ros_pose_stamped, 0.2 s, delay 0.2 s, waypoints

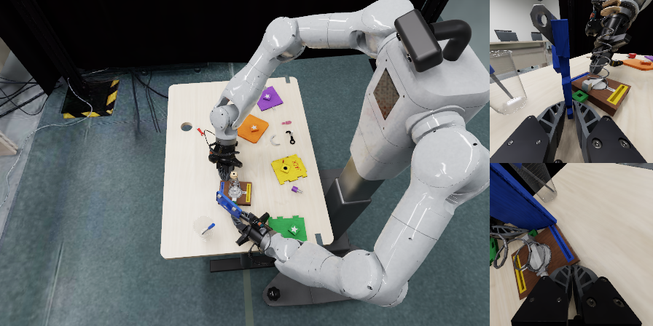R 458 -80 12, 11 55 -83, 72 -62 -31, 0. L 432 71 19, 61 -72 -33, -77 -64 -4, 10. Camera 428 470 1071, -4 -50 -86, -100 9 0
right_pose: {position: {x: 0.4578, y: -0.0805, z: 0.0117}, orientation: {x: -0.886, y: -0.361, z: -0.160, w: 0.243}}
right_gripper: {position: 0.0000}
left_pose: {position: {x: 0.4317, y: 0.0706, z: 0.0185}, orientation: {x: 0.734, y: -0.356, z: 0.530, w: 0.230}}
left_gripper: {position: 0.0100}

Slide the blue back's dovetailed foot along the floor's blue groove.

right_pose: {position: {x: 0.4571, y: -0.0705, z: 0.0156}, orientation: {x: -0.882, y: -0.364, z: -0.162, w: 0.253}}
left_pose: {position: {x: 0.4293, y: 0.0658, z: 0.0200}, orientation: {x: 0.729, y: -0.360, z: 0.530, w: 0.241}}
left_gripper: {position: 0.0000}
